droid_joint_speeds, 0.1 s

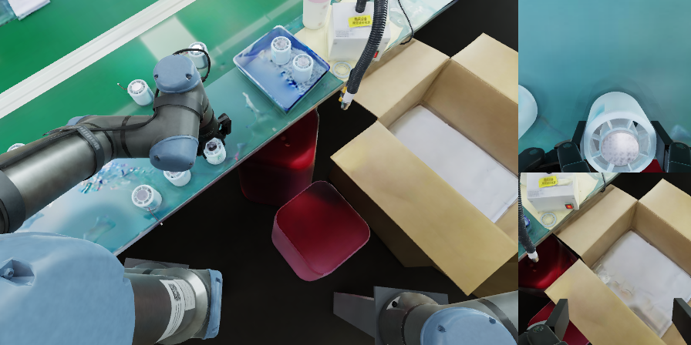R joints -73 -55 -111 -76 82 14, 379 -369 425, 48 -1 -88, 0 -100 1, 87. L joints -85 -91 -136 -43 90 -40, 383 205 41, 0 0 -100, 70 -72 0, 57. Camera 69 2 763, 33 9 -94, 11 -99 -6

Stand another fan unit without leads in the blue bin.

[0.00, 0.00, 0.00, 0.00, 0.00, 0.00, 0.00, -0.03, 0.33, 0.33, -0.65, 0.00, -0.03, 0.81]
